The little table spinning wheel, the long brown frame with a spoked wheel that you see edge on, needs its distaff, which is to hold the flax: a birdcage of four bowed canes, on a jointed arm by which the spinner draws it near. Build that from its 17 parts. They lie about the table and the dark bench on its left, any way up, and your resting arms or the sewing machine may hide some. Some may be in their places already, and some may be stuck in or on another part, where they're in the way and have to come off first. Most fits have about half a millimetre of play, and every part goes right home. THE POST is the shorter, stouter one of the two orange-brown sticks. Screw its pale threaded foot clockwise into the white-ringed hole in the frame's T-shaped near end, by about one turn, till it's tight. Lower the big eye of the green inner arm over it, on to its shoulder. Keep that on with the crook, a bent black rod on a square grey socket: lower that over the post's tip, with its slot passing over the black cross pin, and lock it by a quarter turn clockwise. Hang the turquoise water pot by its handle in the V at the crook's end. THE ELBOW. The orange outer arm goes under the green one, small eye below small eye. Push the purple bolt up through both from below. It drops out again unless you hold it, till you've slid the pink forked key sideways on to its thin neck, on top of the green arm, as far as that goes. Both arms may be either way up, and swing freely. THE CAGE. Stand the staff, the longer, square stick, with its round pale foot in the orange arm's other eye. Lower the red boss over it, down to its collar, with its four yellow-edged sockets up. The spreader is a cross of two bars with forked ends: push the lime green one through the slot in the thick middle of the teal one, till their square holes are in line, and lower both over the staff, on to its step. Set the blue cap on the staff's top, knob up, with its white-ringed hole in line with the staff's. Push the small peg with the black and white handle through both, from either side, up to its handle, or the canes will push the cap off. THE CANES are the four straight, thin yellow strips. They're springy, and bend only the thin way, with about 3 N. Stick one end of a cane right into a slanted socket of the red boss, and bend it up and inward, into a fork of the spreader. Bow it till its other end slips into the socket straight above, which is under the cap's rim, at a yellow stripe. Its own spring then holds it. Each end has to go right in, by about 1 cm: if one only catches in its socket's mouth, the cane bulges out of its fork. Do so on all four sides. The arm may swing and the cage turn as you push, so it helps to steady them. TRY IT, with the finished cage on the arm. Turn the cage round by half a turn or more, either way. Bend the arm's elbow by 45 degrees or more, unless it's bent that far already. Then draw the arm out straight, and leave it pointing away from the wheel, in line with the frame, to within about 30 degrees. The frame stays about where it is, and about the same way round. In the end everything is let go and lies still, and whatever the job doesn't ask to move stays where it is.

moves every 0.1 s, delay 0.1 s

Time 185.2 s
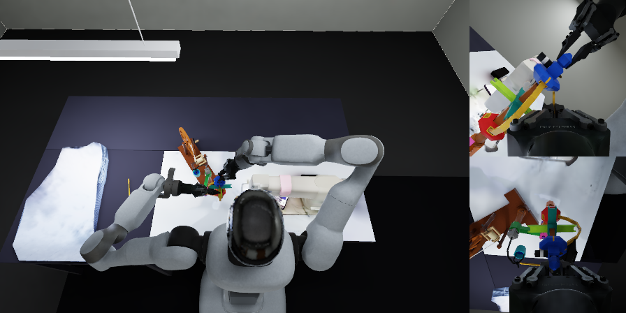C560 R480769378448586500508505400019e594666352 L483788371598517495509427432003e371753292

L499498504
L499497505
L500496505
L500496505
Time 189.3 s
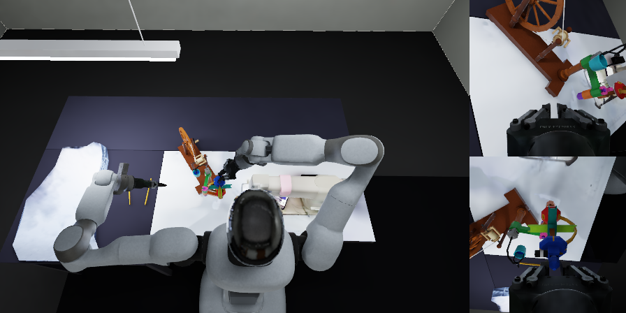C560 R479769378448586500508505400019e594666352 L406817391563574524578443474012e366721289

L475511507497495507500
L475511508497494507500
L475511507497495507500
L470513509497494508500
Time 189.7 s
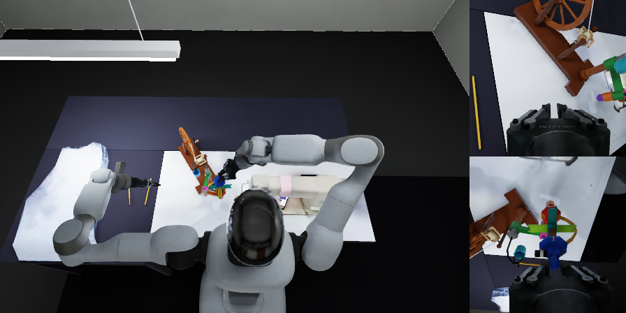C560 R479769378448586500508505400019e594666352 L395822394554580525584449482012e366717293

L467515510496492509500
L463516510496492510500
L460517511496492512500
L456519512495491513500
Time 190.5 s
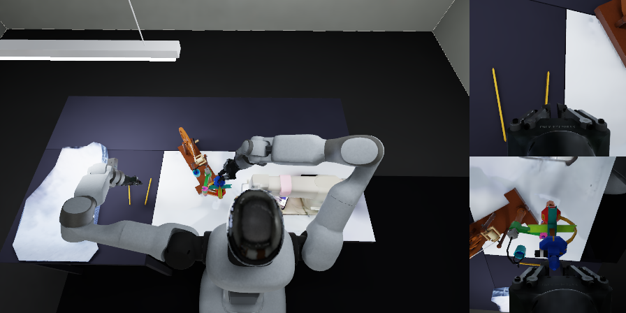C560 R479769378448586500508505400019e594666352 L362837401520595522597477510012e369708311

L450521514495490514500
L459517512496492512500
L463513510497493510500e518499540
L474509508498495507500e517497535
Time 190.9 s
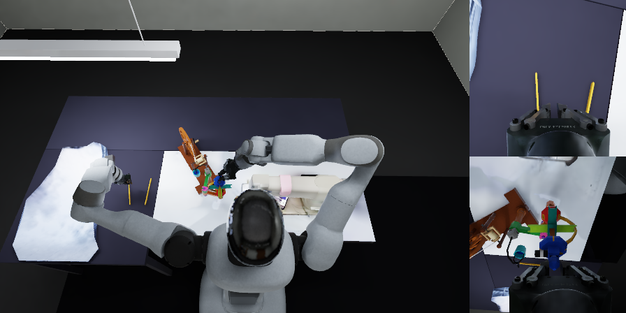C560 R479769378448586500508505400019e594666352 L344845405501599516597495524012e374708327

L478506504498497506500
L487504501499499503500
L494500502e503499506
L498498503
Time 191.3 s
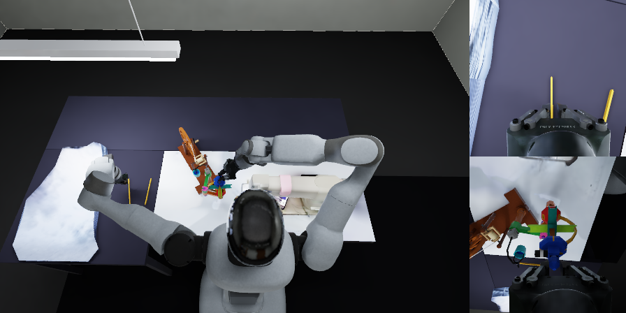C560 R479769378448586500508505400019e594666352 L338847405494599514596501528012e378708335

L498498502
L498499501
L499499502
L499499502
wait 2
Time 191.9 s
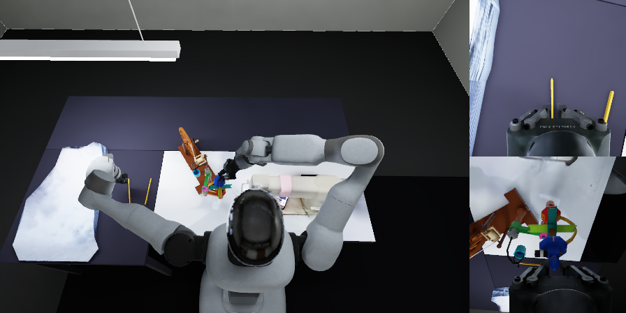C560 R479769378448586500508505400019e594666352 L337847406494599514596502527012e378708336

hold
hold
L499506504
L497511508500499500500
L496515511
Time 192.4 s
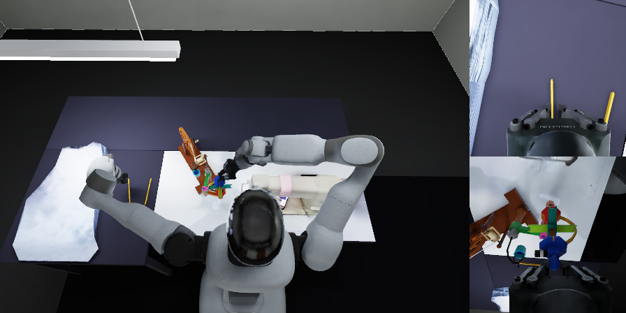C560 R479769378448586500508505400019e594666352 L337849407494599514596501528012e379709338

L494517513e516517526
L495518509e516517524
L493518504
L494515499
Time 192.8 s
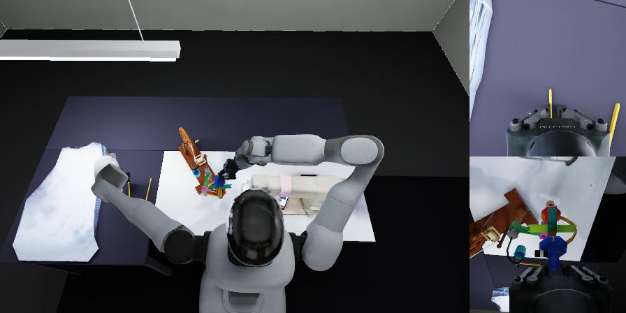C560 R479769378448586500508505400019e594666352 L336857411494599514596501528012e384716347

L498510502
L499503503500500501487
L500500502500500501487e504500505
L500499501500500500493
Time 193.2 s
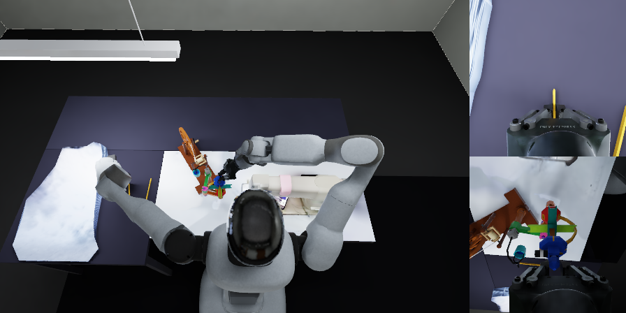C560 R479769378448586500508505400019e594666352 L335859412493599514596502528005e385719349

hold
L499501498
hold
hold
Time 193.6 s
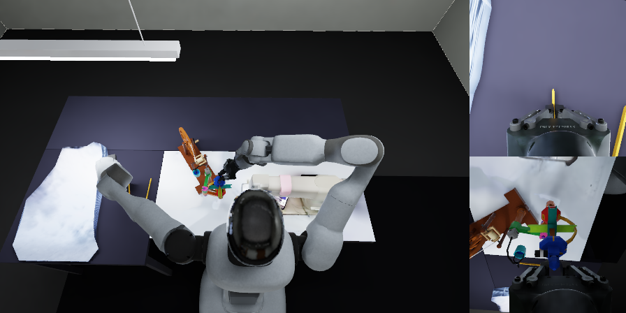C560 R479769378448586500508505400019e593666352 L335859412494599514596502528003e385718349

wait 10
R500500500500493500490 L502490499501500500498
R500500500500486499490 L503480499502500499498
R500500503501476499490 L508469499505500498498
R500500503501468498490 L512463497506500497498
R500500506500466498490e483522526 L521462494510499495498e485458463
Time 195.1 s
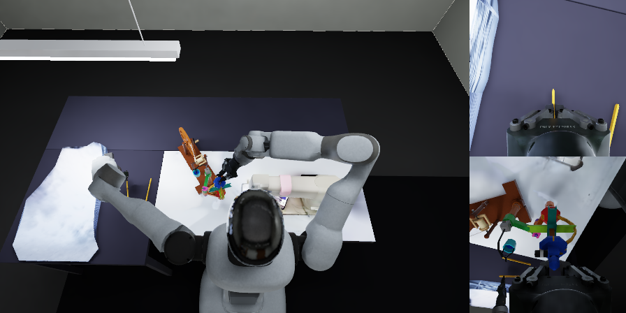C560 R480769377452586487536505407019e591668355 L336849412494598519596500529003e382710343

R499499506501466498490e481526529 L527464494513500494498e484461456
R497499505500472499490 L531470489513500493498
R496499504500477499490 L533472490513500493498
R497499504500484500490 L537467491515500493498
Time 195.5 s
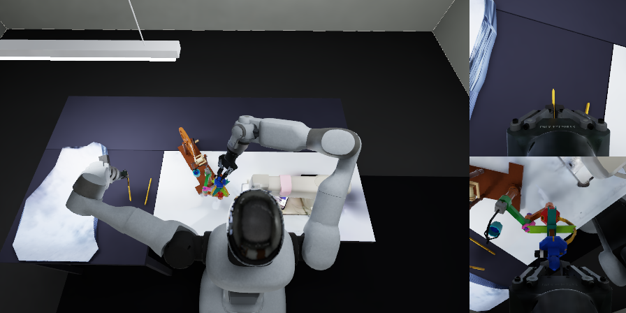C560 R480769378465588468573504432019e583675363 L344834411500593536595489528003e377695326

R498499504500489500490e493516512 L540462491516500493498
R499500503501495500490e501515509 L546458487518500492498
R497499502 L549453487519501491497
R499500501 L551454484519501490497
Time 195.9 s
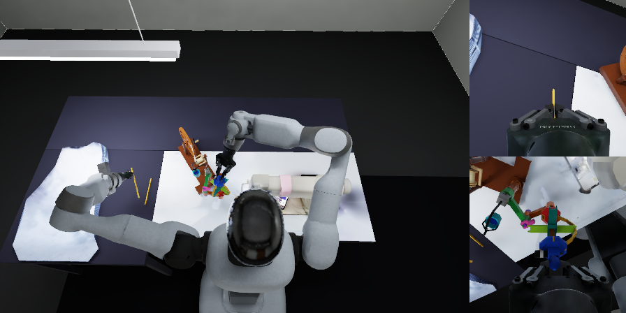C560 R479769379470588464582504443019e579680367 L361814409509578562593472522003e378681309

L551452486520500491497
L553455486520501490497
Re503508504 L556456487521502490497e503492469
Re504509504 L560463489522504488497e493508473
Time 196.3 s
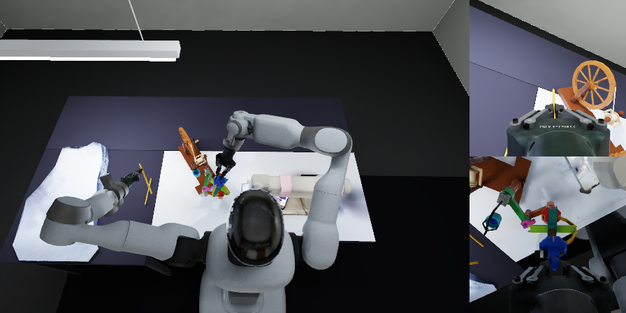C560 R479769379470588464582505443019e580680367 L378795406516557580590458512003e381674299

L566469490522506487497
L568480491522508485497
L570484493523510485497
L562490495519509487497
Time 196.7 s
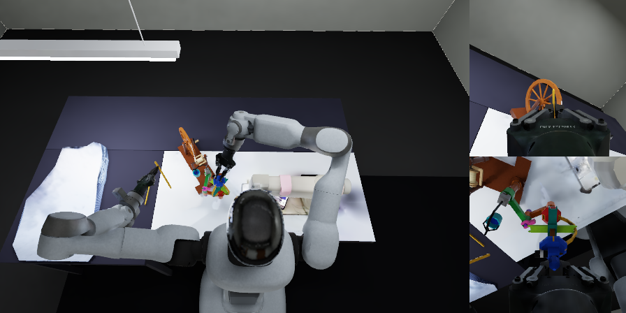C560 R479769379469588464582505443019e581682368 L408782404534519592579441483003e375686292

L553492497516508489497e481552501
L542495498511506492497e486546493
Re503507503 L533497499508504494497
Re503507503 L526497500506503496497
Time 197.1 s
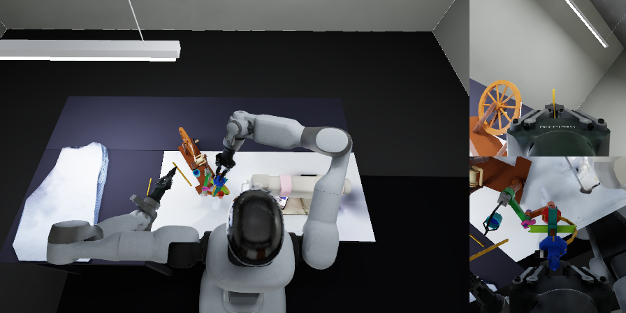C560 R479769379470588464582505443019e581682368 L425780403544500590570437466003e368703292

L525499500504503497497
L522500500502502497497
L522500500502502497497
L522499499502502497497
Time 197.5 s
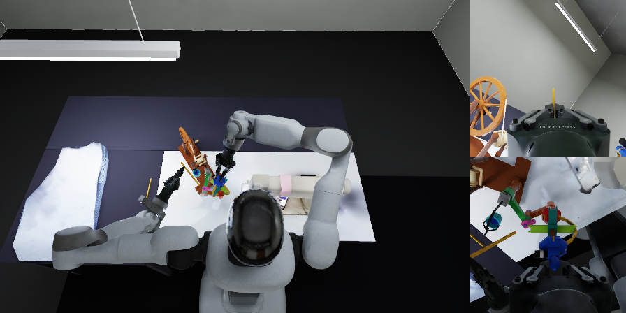C560 R479769379470588464582505443019e581683369 L435780403547494588566436460003e367713290

L520499500502502498497
L519499500501502498497
L517499500
L516500499501501498497
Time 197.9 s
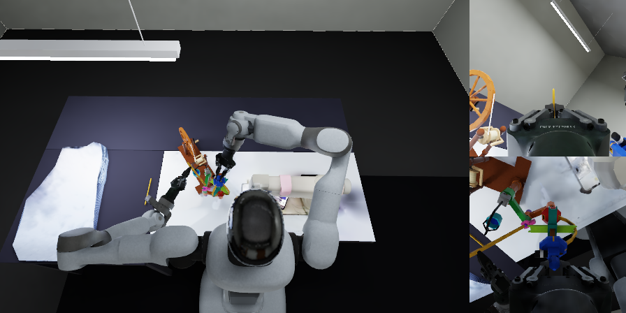C560 R479769379470588464582505443019e581684369 L442781403549492587563435458003e366720290

L516500499501502498497
Re502506502 L515500500
Re502506503 L513500500501501499497
L513499500
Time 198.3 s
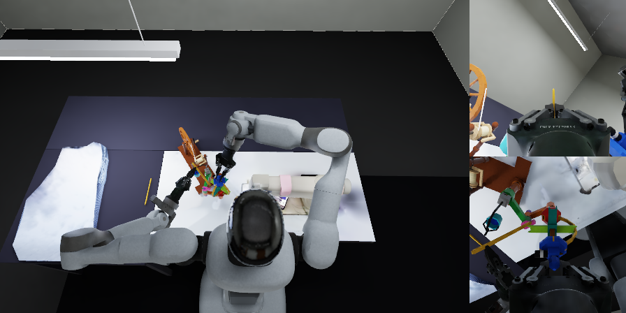C560 R479769379470588464582505443019e582684369 L448781403551491585561434456003e366724291

L513499500500501498497
L510499500
L508499500
L504498500
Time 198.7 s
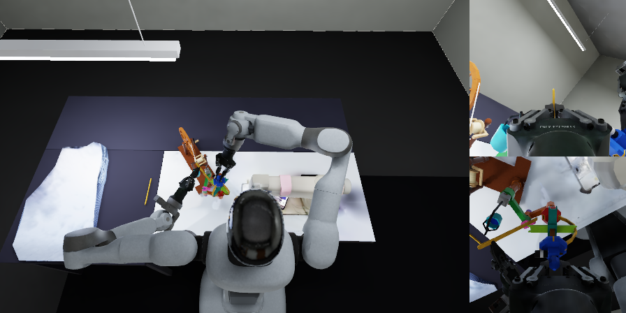C560 R479769379470588464582505443019e582685369 L453782403552490585560433456003e366727292

L502497500
hold
L501498500
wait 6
L499501499499499499497
L499504498498497499497
L499506498497496499497e502512481
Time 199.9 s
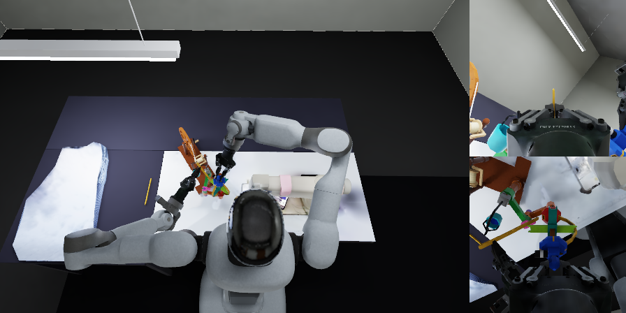C560 R479769379470588464582505443019e582685369 L453782403551490586560433456003e366728290

L500505497496497498497e502514477
L500505497496497498497
L500505497497496498497
L503506496498498499497e504517480
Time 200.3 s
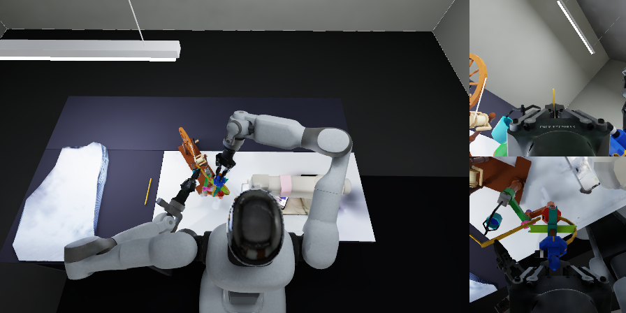C560 R479769379470588464582505443019e582685369 L452784402546493588561430463003e367732284

L506507495e507523472
L504508496
L505508496
L504504496504500506497e507517480
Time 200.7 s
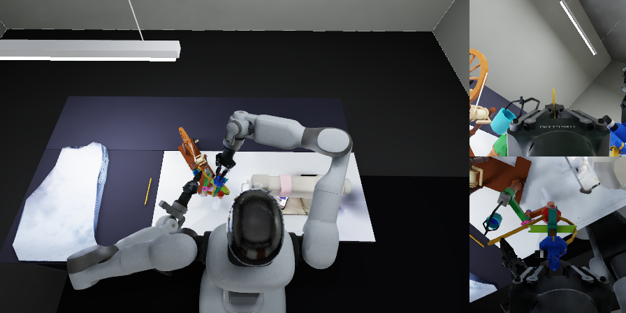C560 R479769379470588464582505443019e582685369 L454786400545493589560429464003e369739277

L504500496508500512497e509518476
L503497497512499516497
L506495495514500519497
L507496494515500520497e510515479
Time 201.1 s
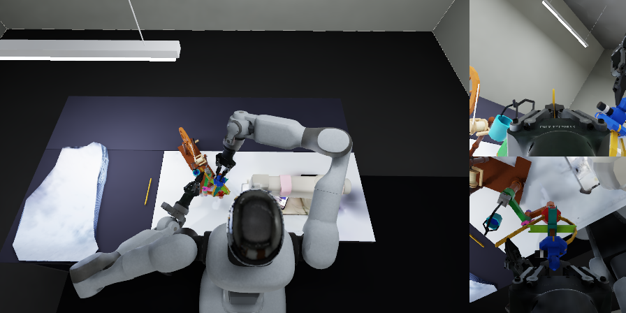C560 R479769379470588464582505443019e582685369 L457784399547490588572448455003e372744271

L508496494515500520497e516523468
L505498495515498520497
L507499495515499521497
L508499494514500520497e521522472
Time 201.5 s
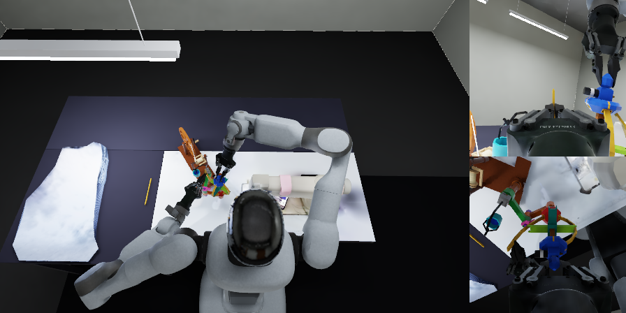C560 R479769379470588464582505443019e582685369 L461781396551486585583484447003e377750262

L507500494514500520497e525526469
L506502495515499520497
L506503496515499521497
L504505496514499520497
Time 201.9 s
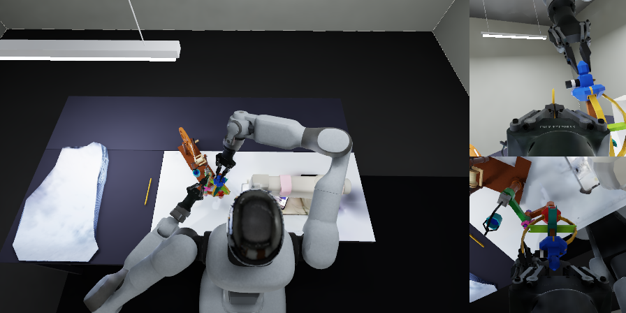C560 R479769379470588464582505443019e582685369 L466779392557483581582526448003e386759253

L504506497513500519497e518516486
L502507498511500515497e516514489
L500507500508499512497
L499506500504499506497
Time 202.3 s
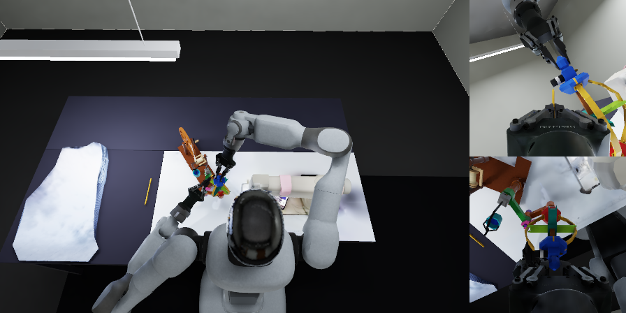C560 R479769379470588464582505443019e582685369 L469780390560483578573550454003e390763249

L498504501
L498504501
L499504500
L499504500
L499504500
L499504500
L500503500
